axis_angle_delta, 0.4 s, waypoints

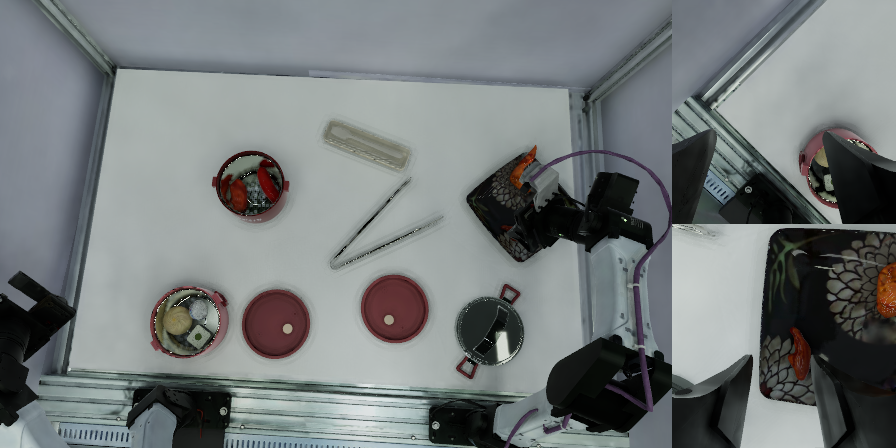R 412 -367 101, 36 48 -80, 71 -70 -10, 50. L 170 488 256, 44 46 -77, 72 -69 0, 90. Camera 197 -1 1009, 21 1 -98, 6 -100 0

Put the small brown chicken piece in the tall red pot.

right position: -1.2 -3.7 -0.2; rotation: 0.99 0.14 -0.07 6.3; gripper: 5.1
left position: 0.0 0.0 0.0; rotation: 0.15 0.76 -0.63 0.1; gripper: 9.0
